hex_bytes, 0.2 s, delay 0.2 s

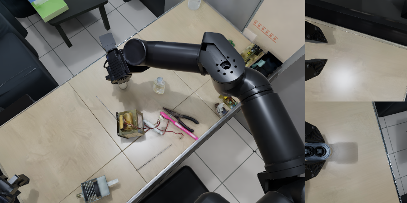R -135 851 395, -10 97 24, 92 0 39, 34. L -435 771 -30, -15 98 11, 58 0 82, 32. Camera 904, 0 95 33, 100 0 0

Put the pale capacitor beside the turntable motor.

8148137C0800800800FFF800800800800800800B04
